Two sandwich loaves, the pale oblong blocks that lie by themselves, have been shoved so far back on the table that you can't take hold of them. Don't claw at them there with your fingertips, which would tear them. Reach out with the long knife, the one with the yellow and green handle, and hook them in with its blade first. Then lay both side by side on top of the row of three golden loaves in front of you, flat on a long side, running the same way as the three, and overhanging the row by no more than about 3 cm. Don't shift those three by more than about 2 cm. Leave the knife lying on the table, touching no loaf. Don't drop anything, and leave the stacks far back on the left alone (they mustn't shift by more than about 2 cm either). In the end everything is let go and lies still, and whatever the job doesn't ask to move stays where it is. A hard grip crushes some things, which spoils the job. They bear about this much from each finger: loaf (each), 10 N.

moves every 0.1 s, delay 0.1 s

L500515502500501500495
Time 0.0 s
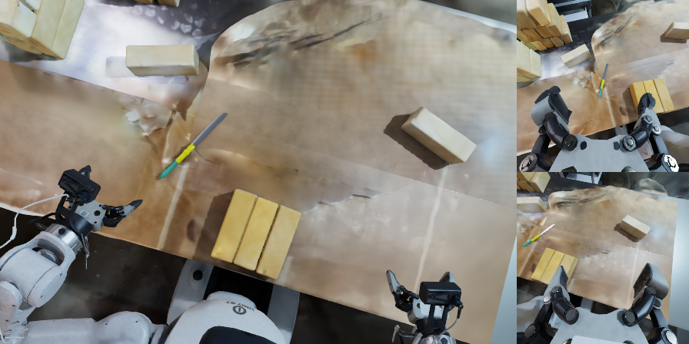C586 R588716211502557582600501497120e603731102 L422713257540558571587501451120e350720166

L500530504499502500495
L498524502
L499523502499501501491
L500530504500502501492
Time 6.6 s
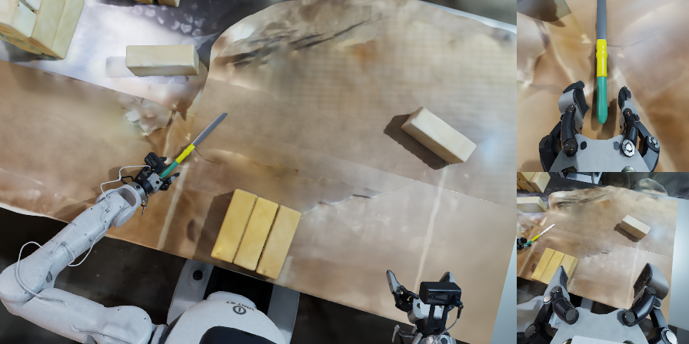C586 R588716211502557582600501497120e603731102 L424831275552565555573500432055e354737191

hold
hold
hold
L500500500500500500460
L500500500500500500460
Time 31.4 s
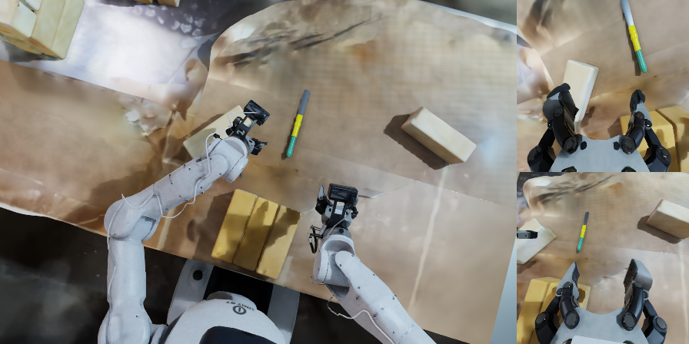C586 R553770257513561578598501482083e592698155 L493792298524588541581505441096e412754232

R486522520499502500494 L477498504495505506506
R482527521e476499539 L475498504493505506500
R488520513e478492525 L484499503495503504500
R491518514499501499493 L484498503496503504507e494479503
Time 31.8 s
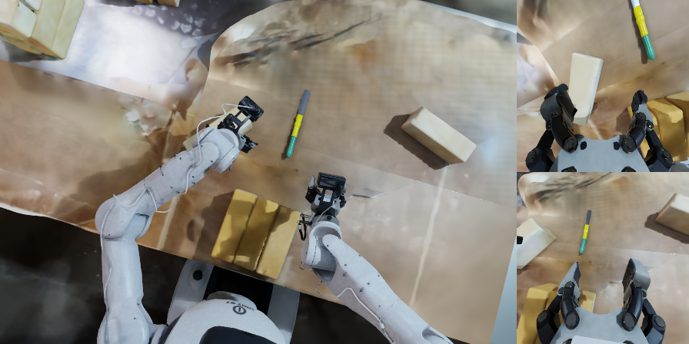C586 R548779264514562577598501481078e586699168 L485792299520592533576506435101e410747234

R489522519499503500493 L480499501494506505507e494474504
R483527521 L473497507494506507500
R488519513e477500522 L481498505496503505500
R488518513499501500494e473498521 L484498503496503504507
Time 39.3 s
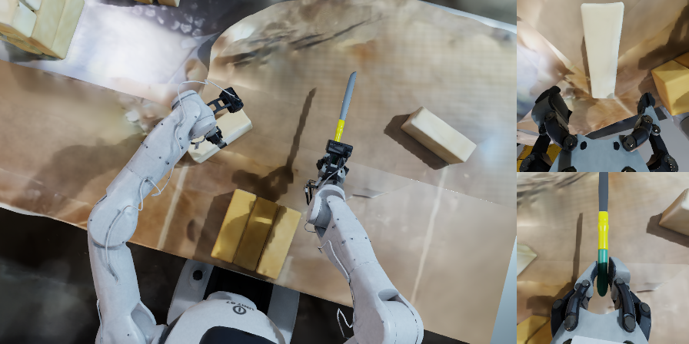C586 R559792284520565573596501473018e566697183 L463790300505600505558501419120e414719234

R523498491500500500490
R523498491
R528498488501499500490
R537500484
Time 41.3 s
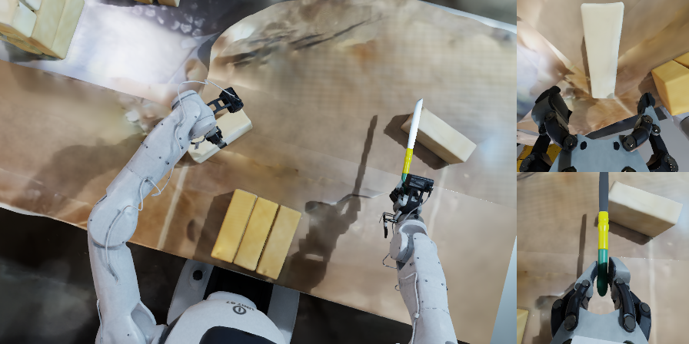C586 R616793261518564574597500476018e590697159 L463790300505600505558501419120e414719234

R524498491e510506488
R524498491501500500490e511507488
R528498490
R537498486
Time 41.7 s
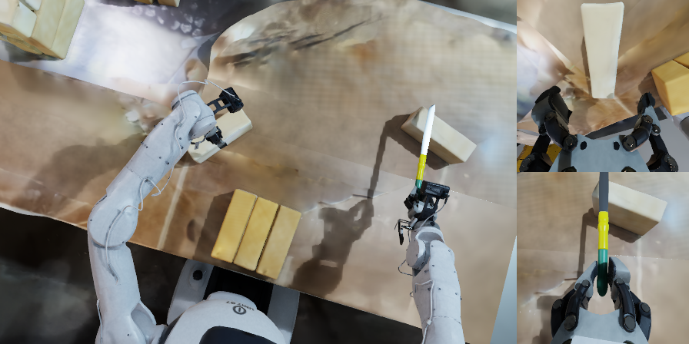C586 R626793257517564575597501477018e593699155 L463790300505600505558501419120e414719234

R525499490
R525498491
R529498489501499500490
R537500485
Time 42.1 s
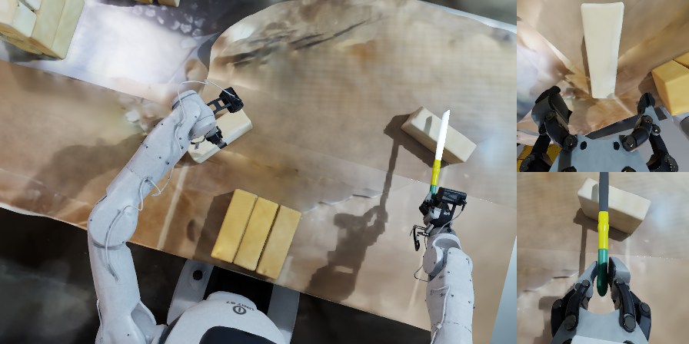C586 R637792252517564575597501478018e596701152 L463790300505600505558501419120e414719234

R524501489
R523501490
R528500488
R537501484500500499490e511516491
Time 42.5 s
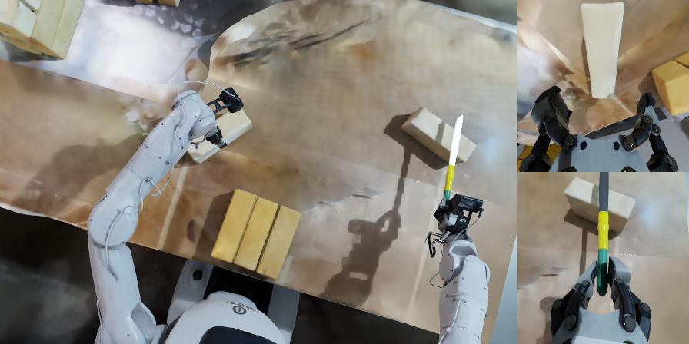C586 R648793248517563575597501478018e599705150 L463790300505600505558501419120e414719234

R525501489e508512493
R524500491
R528499490
R534500486
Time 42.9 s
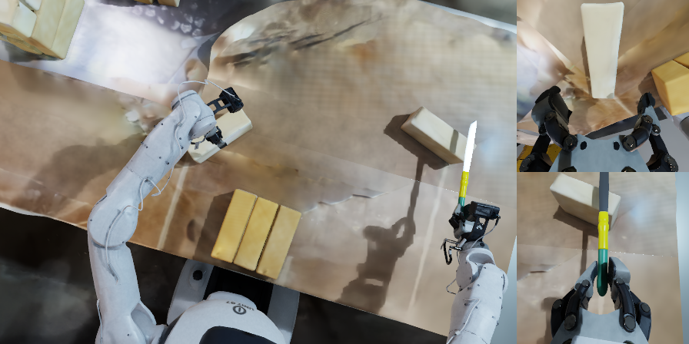C586 R658793244516564575598500479018e601709148 L463790300505600505558501419120e414719234

R523500491
R519500493501500500490
R517500494
R518501492
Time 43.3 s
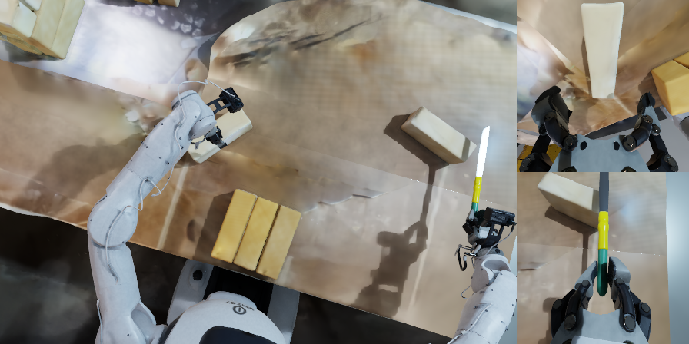C586 R668793239516563576598500479018e603715149 L463790300505600505558501419120e414719234

R514500495
R511499496
R509499497
R507500498
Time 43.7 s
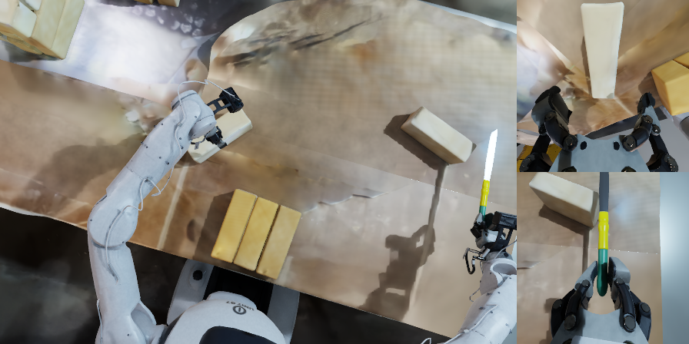C586 R673793237516563576598500479018e604718149 L463790300505600505558501419120e414719234

R506500498500499500490
R506500498
R507499498
R506499498e503506496
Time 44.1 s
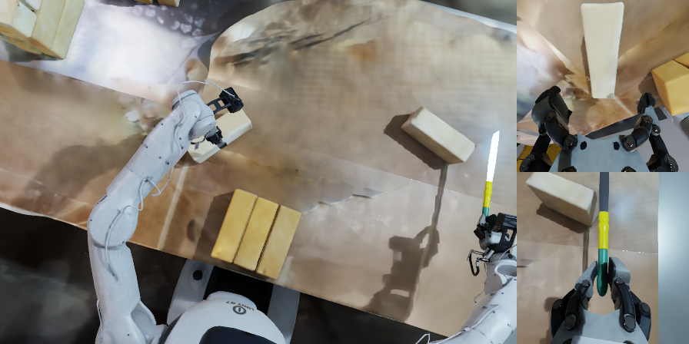C586 R675793237516564575598500480018e605720150 L463790300505600505558501419120e414719234

R504499499e503505495
R502499500
hold
hold
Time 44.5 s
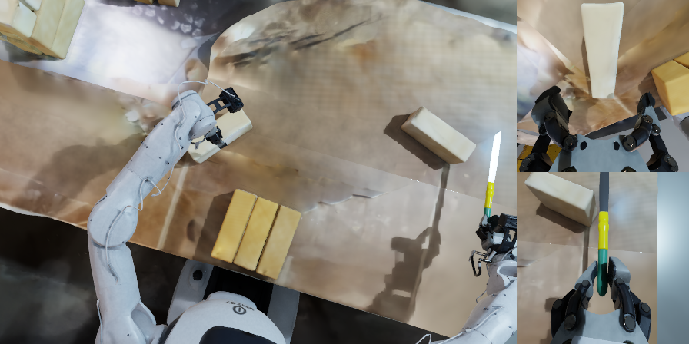C586 R676793236515564576598500480018e605723150 L463790300505600505558501419120e414719234

hold
R501514500
R501528501501501500490
R500538499
R500538500501501500490
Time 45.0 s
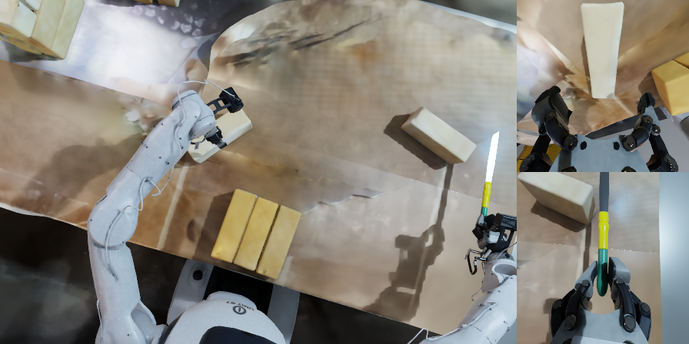C586 R677802236516563576598500479018e605728152 L463790300505600505558501419120e414719234

R500537501
R498538502
R497538502500499500490
R497536502
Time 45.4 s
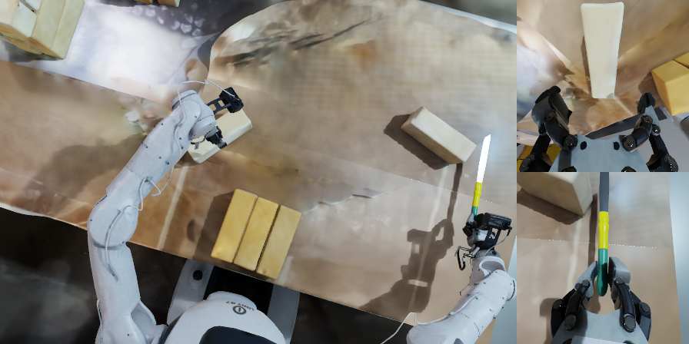C586 R676816237517561577598501478018e605738156 L463790300505600505558501419120e414719234

R491524501499495500490
R483512503500490500490
R484503498500490499490
R487502490499491499490
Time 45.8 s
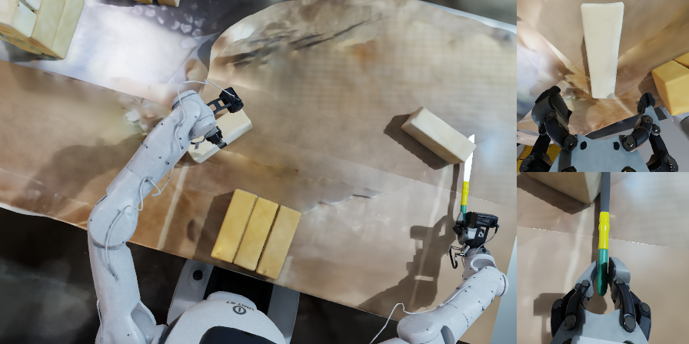C586 R672823237509561579599499489018e604746158 L463790300505600505558501419120e414719234

R487501484500490501490
R488501481500490501490
R487501479499492500490
R484501478500493500490
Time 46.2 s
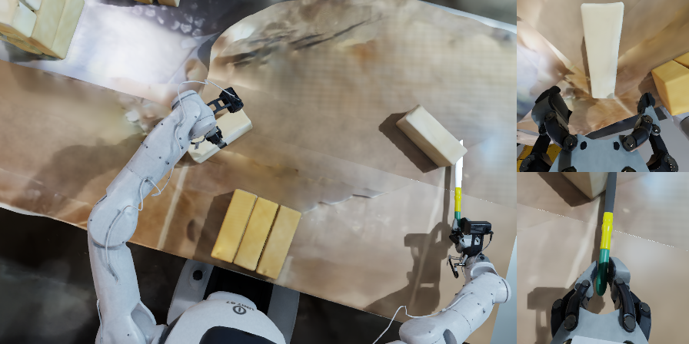C586 R667823230499562579600499502017e605742154 L463790300505600505558501419120e414719234

R479500481500496501490e507475478
R477499483e507472472
R472494488502499503490
R472494489502498502490
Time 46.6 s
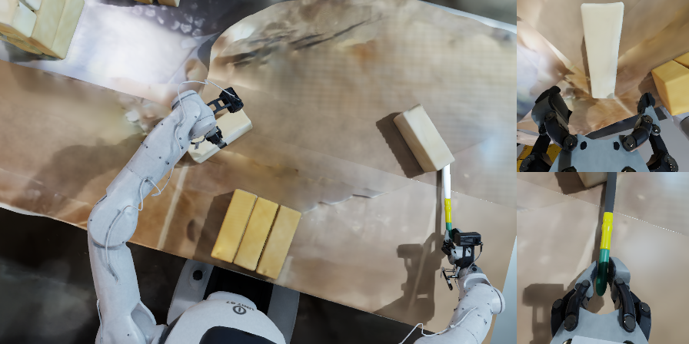C586 R658824221495563578600499507017e608733146 L463790300505600505558501419120e414719234

R475496490
R478497491502498502490
R481497493
R490498496
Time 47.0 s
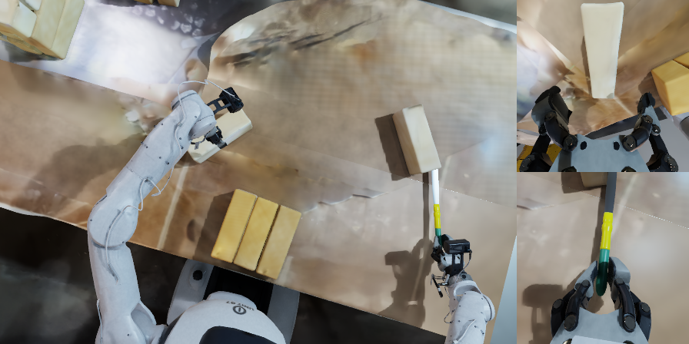C586 R650823217493562579600500509017e608727139 L463790300505600505558501419120e414719234

R491499497
R490499497
R489500497
R491500497
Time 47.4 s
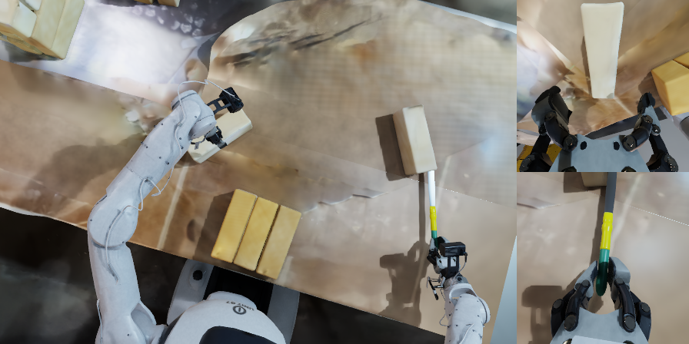C586 R647823216493561579600500509017e608725137 L463790300505600505558501419120e414719234

R492500497
R493500498500499500490
R493500498
R493500498
